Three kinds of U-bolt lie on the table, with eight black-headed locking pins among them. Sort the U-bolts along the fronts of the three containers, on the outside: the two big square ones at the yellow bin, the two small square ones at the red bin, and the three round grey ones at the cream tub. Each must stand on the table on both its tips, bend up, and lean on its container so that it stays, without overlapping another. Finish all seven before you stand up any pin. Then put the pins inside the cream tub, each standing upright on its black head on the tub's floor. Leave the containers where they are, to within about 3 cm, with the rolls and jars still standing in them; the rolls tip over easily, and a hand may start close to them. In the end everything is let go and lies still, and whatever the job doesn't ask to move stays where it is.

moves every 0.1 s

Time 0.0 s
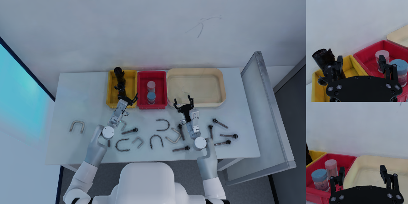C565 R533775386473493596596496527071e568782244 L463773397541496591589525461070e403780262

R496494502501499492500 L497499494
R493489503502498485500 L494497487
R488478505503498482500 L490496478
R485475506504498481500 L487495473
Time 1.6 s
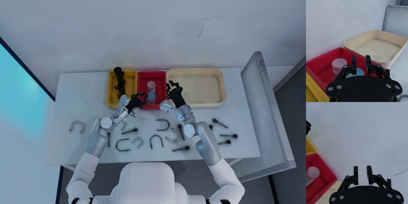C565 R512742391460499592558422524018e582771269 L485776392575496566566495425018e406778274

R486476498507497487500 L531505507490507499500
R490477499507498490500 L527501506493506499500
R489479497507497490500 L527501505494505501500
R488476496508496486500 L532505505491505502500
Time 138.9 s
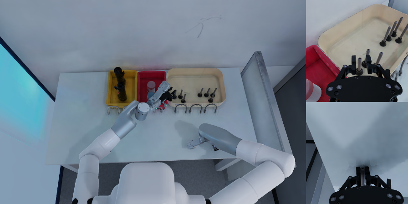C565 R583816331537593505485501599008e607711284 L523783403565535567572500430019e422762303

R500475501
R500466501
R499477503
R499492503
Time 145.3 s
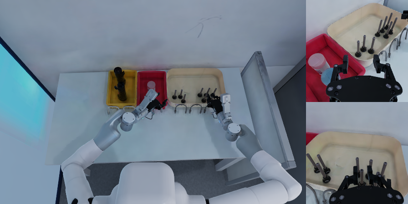C565 R575783394477528593597500524019e614725267 L506773386565535567572500430049e402764292

hold
hold
R497497514498495494530
R493494527497490488530
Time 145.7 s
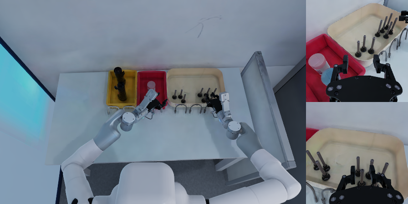C565 R574784397474532591595495530037e613725269 L506773386565535567572500430049e402764292

R491489536497489485520
R491491537496490484505
R490492530495495487500
R491494522495500490500
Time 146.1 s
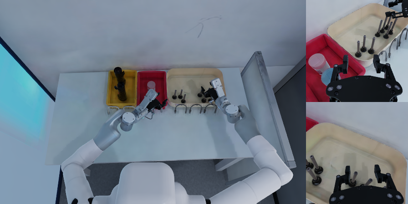C565 R570782409472545585589480540049e609724280 L506773386565535567572500430049e402764292

R493495508495505495500
R496495498494509499500
R499494483495510504500
R503490474496510507500
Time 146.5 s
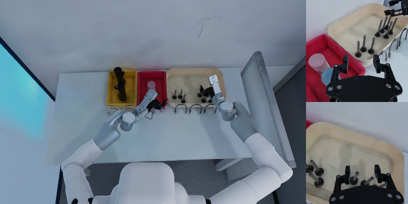C565 R570779407482551584594483530049e609722279 L506773386565535567572500430049e402764292

R510493467498508507500
R510493465500505507500e515498465
R511495466500504506500
R511495466504502506500
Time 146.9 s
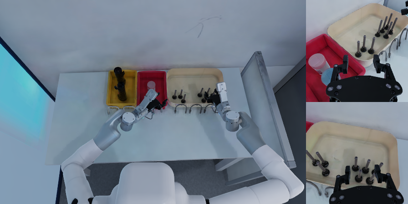C565 R574775394484548586597492522049e615720266 L506773386565535567572500430049e402764292

R511495466507499505500
R513499465506499504500
R508501476503500503500
R505502480503499503500
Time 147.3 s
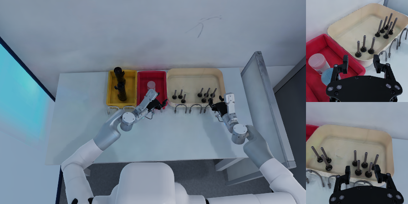C565 R578773383480540590597496523049e617717254 L506773386565535567572500430049e402764292

R503499481505499503500
R507502480504500502500
R502503487
R502503490501499501500
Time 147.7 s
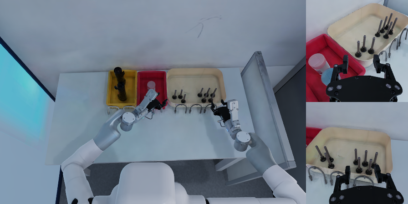C565 R579772377479534592597498523049e618714249 L506773386565535567572500430049e402764292

R501500490503499502500
R504502490
R502503490501500501500
R501501491502500501500
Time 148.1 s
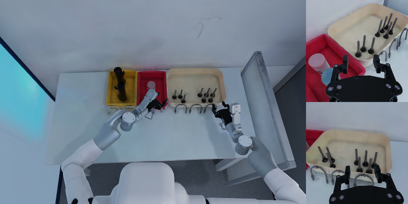C565 R580772374478530593597499523049e618713246 L506773386565535567572500430049e402764292

R501502491502499501500
R501502492502499502500
R502502494
R501503496
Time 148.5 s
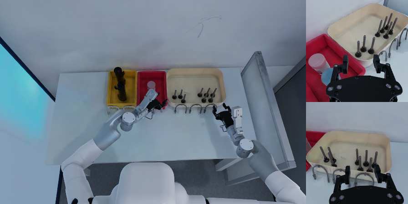C565 R581771372477527593597500524049e618712244 L506773386565535567572500430049e402764292

R500502498
R499502499
R500502499
R500502499
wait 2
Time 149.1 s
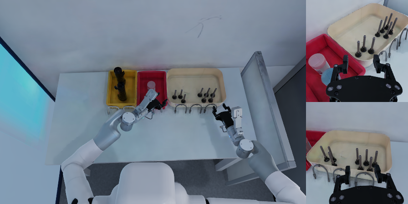C565 R581772371477527593597500524049e618712244 L506773386565535567572500430049e402764292

hold
hold
hold
hold
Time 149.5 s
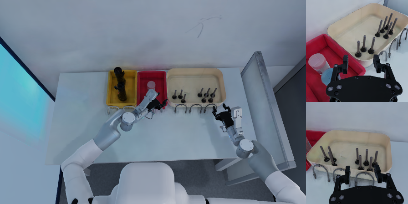C565 R581772371477527593597500524049e618712244 L506773386565535567572500430049e402764292

hold
hold
hold
hold
